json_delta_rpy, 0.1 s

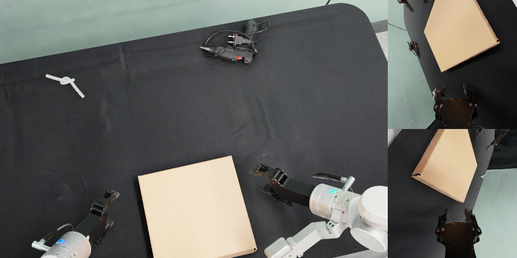R 400 -150 69, 56 51 -65, 51 40 76, 55. L 406 163 63, 55 -38 -74, -64 37 -67, 58. Camera 173 42 976, 37 -8 -92, -21 -98 0

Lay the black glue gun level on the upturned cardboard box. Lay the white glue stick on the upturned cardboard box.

{"right": {"position": {"x": 10.9, "y": -0.6, "z": 0.9}, "rotation": {"roll": 0.7, "pitch": 1.8, "yaw": -2.3}, "grip": 0.79}, "left": {"position": {"x": 11.3, "y": 2.7, "z": 0.0}, "rotation": {"roll": -0.7, "pitch": 2.1, "yaw": 3.7}, "grip": 0.85}}
